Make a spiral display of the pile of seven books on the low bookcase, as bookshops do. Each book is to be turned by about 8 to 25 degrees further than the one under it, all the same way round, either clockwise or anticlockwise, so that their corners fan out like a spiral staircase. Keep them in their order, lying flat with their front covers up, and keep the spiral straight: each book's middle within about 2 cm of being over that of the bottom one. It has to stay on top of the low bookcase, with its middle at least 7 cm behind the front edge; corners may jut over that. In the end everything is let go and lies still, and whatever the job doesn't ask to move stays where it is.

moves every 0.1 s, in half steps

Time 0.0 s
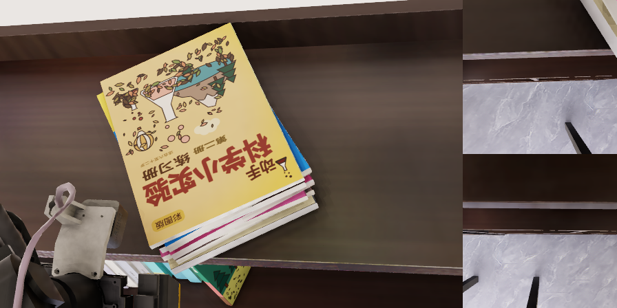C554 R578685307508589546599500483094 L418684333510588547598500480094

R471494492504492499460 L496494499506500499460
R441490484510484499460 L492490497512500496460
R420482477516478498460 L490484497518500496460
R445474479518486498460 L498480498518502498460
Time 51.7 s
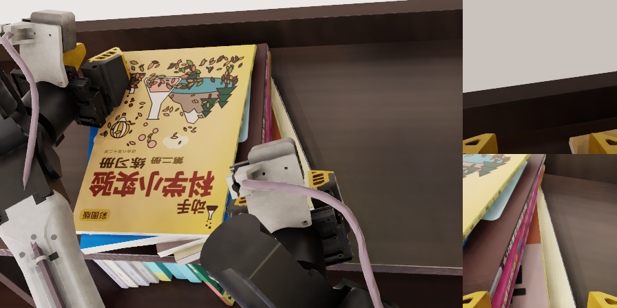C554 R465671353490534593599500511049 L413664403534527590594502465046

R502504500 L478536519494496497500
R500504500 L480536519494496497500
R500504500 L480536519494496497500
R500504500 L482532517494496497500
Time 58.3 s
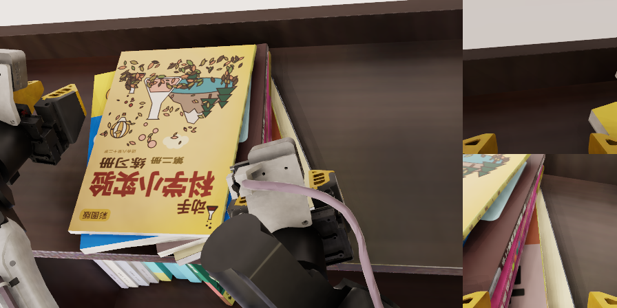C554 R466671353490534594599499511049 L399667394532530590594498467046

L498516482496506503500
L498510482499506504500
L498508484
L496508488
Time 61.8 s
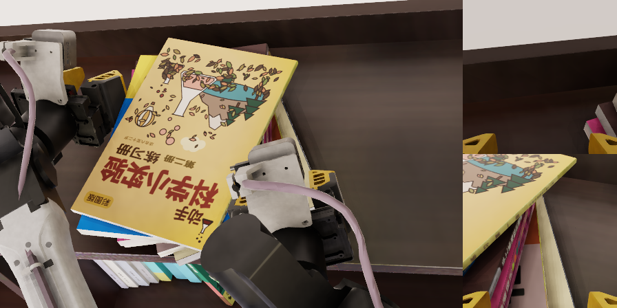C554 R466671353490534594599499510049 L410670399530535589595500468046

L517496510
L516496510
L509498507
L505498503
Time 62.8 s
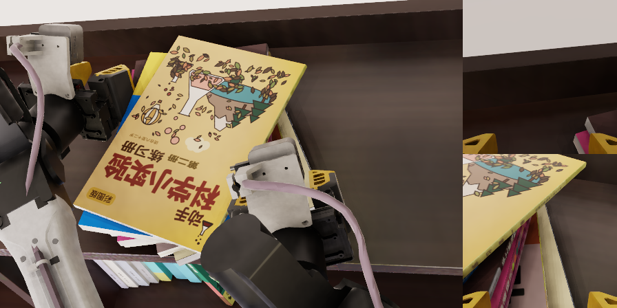C554 R466671353490534594599499510049 L413669400531534589595499468046

L460502491498492500500
L455506494498490500500
L445516497498490500500
L449516497498490500500
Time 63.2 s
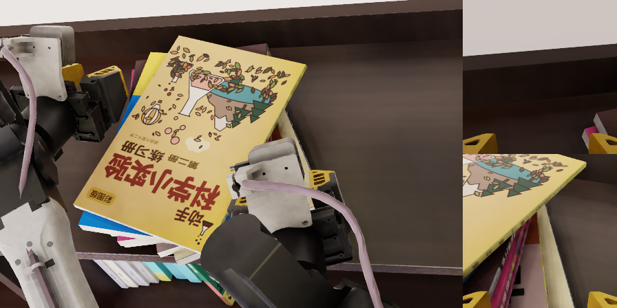C554 R466671353490534594599499510049 L410668400529534589595499470046

L460522505498492500500
L474528514496496501500
L480534515494498501500
L478540519494498501500
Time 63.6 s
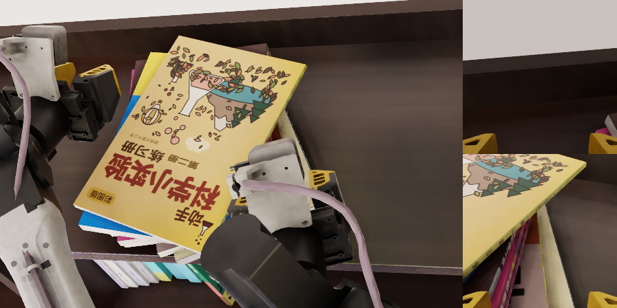C554 R466671353490534594599499510049 L408668400528533590596500470046

L478542517492498501500
L480544519492498501500
L484542518492498501500
L486542518494498501500
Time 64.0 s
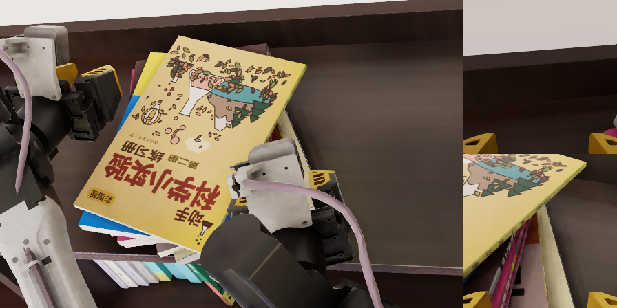C554 R466671353490534594599499510049 L408669401528534590595499470046

L486538516494498501500
L482538515494498501500
L480540513492498501500
L480538513492498501500
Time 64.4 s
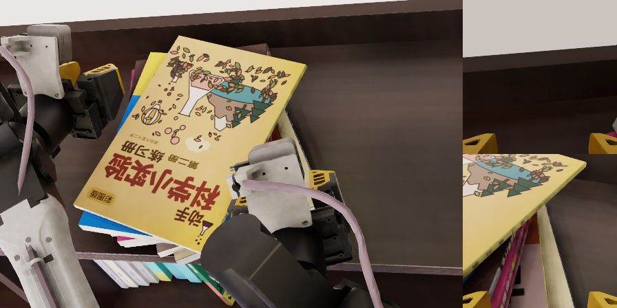C554 R466671353490534594599499510049 L409670402529534589595499470046

L481536511494498501500
L481532509494496503500
L483530506496496503500
L485526506
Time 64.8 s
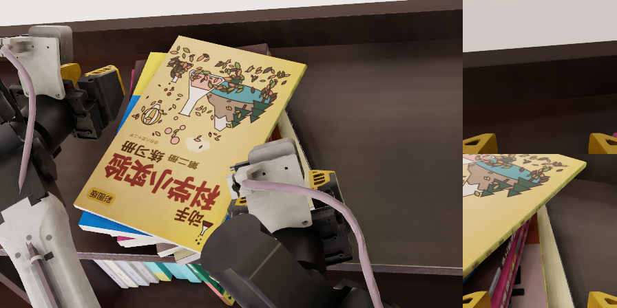C554 R466671353490534594599499510049 L408672403528535589595499470046

L486522502
L492518501
L496514501
L498508500
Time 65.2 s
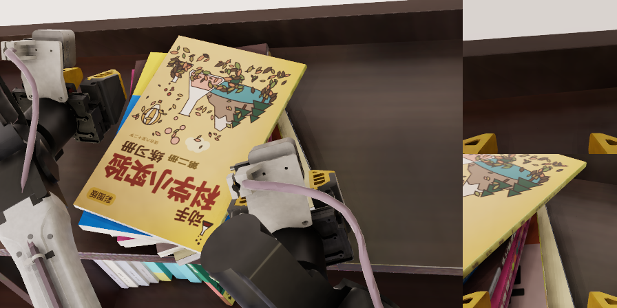C554 R466671353490534594599499510049 L407674403528536589596499471046

hold
L500496498
L500496498
L500496498
L500494498
L500494498
L500494498
L500494498
L500494498
L508494501500502500500
L519492503500504500500
L527492508
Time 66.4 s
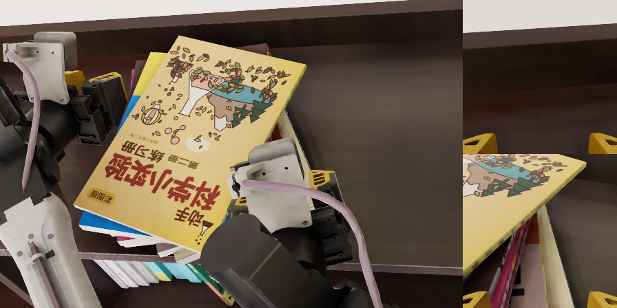C554 R466671353490534594599499510049 L407675403528537589596498471046

L530490514
L539490519
L543490520
L535490517
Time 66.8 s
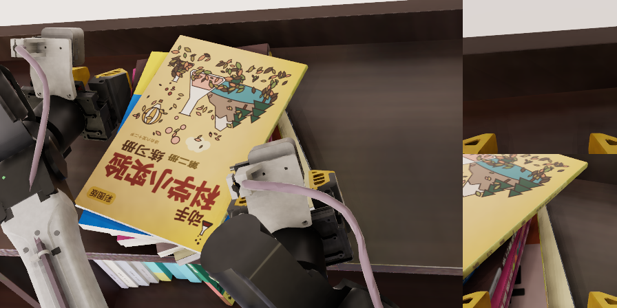C554 R465671353490534594599499510049 L409675405526538589596500472046

L541490517
L547490516
L551490517501504496500
L551490517501506496500
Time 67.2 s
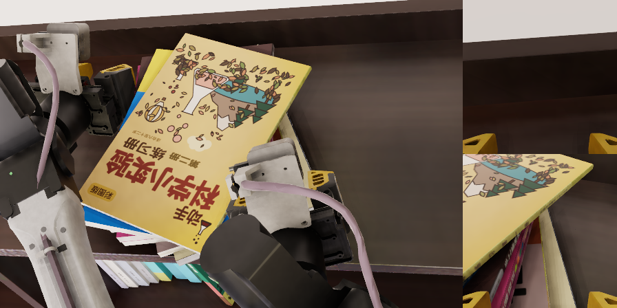C554 R465671353490534594599499511049 L410675406524538589596501474046

L553492515501506496500
L552492513501508496500
L552492513501508496500
R504500501 L548494510499508494500
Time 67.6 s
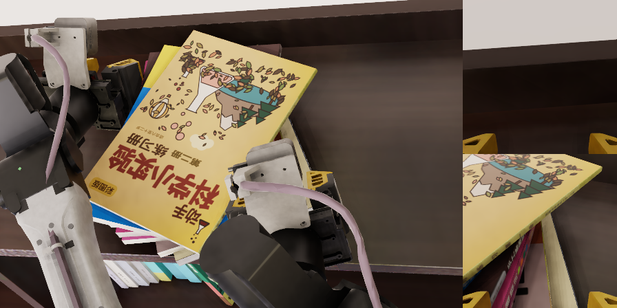C554 R465671353490534594599500511049 L412675407523538590597502475046

R504500501 L544494508499510494500
R504500501 L543492506501510494500
R504500501 L543492506501510496500
R504500501 L543494506501510496500
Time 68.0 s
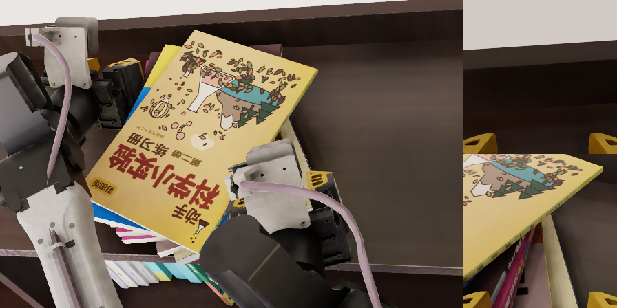C554 R465671353490534594599500511049 L413675407523538590597501475046

R504500501 L543494506501510494500
R504500501 L539494505501510496500
R504500501 L531494502499510496500
R504500501 L518496500499508496500
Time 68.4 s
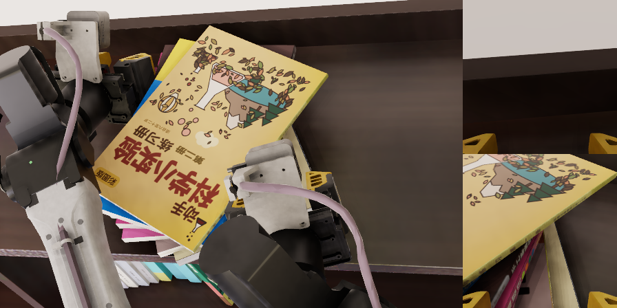C554 R465671353489534593599500511049 L417675408525538589596500473046

R506500501 L510494499502506498500
R504500501 L506496499
R504500501 L504496499
R504500501
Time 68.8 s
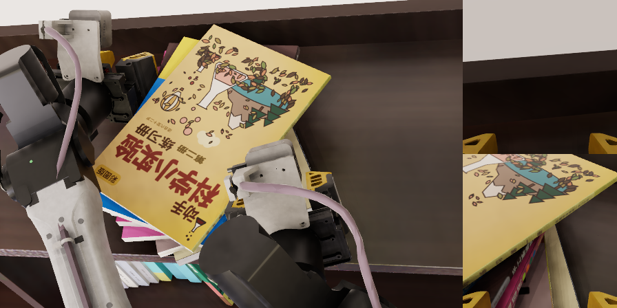C554 R465671353489534593599500511049 L418675408527537589596499471046

R504500501
R504500501
R504500501
R508494501502508500500 L473496494502494500500
R510488499506512501500 L446494489502490500500
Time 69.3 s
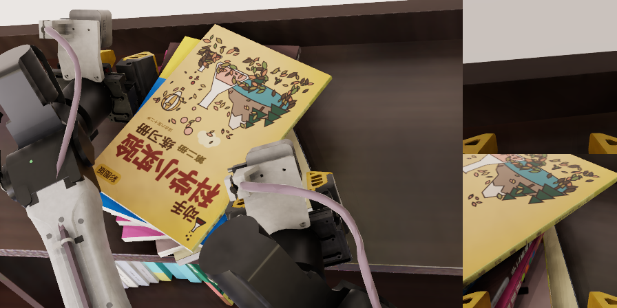C554 R465671353491534594599499510049 L418674408529537589595499470046

R520484501508522503500 L425494482502486500500
R527488502508526501500 L410496480502482500500
R520488501508524503500 L407498483500478502500
R525490503509526505500 L413506484499480504500
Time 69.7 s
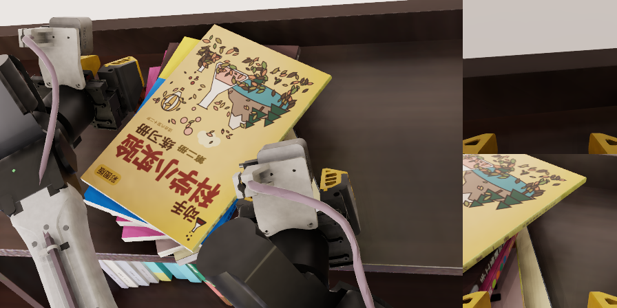C554 R469670353500531595600498501049 L413673406529535589595497470046

R527492504507526505500 L425510484499484504500
R521486503507524509500 L432514487499486504500
R517484504507520509500 L442520490497490506500
R509476505510514515500 L453526494497492506500
